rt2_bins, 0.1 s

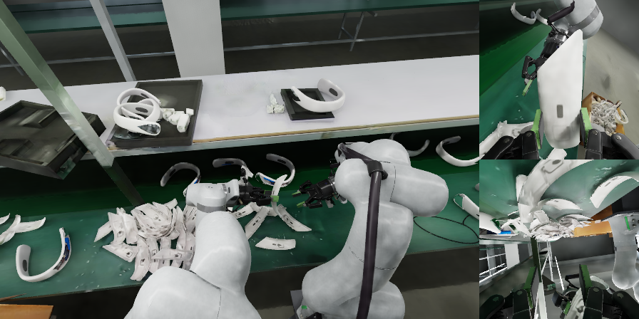R 412 -269 158, -11 91 -39, -99 -8 9, 52. L 378 -142 281, 6 -96 -29, -83 -21 52, 46. Camera -81 21 1073, 64 -4 -76, -10 -99 -3

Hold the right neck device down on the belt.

0 134 125 123 114 117 132 102 129 131 130 131 131 130 236
